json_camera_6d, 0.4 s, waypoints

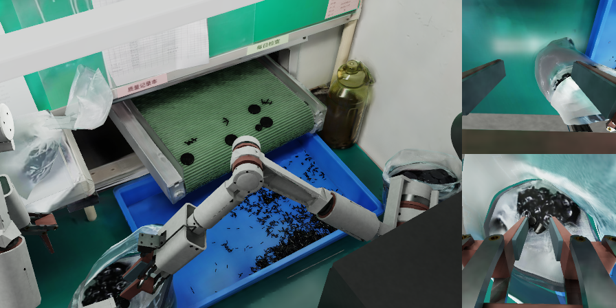R -179 232 852, -65 62 45, -6 -62 78, 29. L -347 181 804, 1 66 75, 86 -39 33, 78. Camera 1014, 0 -66 -75
{"right": {"position": [-0.179, 0.232, 0.852], "rotation": [-0.759, -0.478, -0.441, -0.060, -0.624, 0.779], "gripper": 0.029}, "left": {"position": [-0.347, 0.181, 0.804], "rotation": [-0.511, -0.644, 0.569, 0.859, -0.394, 0.327], "gripper": 0.078}}

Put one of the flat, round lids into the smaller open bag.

{"right": {"position": [-0.174, 0.218, 0.835], "rotation": [-0.744, -0.487, -0.458, -0.064, -0.630, 0.774], "gripper": 0.033}, "left": {"position": [-0.347, 0.181, 0.804], "rotation": [-0.512, -0.645, 0.568, 0.859, -0.394, 0.327], "gripper": 0.078}}
